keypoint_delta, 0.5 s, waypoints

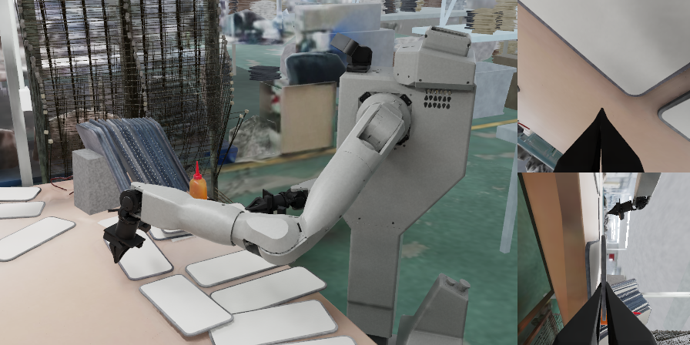R -39 863 1970, -84 0 -54, 0 -100 -1, 5. L -411 832 1539, -32 94 7, 85 33 -41, 0. Base. Head 25 57. Camera 895, 0 34 94, 100 0 0

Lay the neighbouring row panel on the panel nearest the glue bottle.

R500502501499495500499506500 L497510500501500500501500500 B500500500
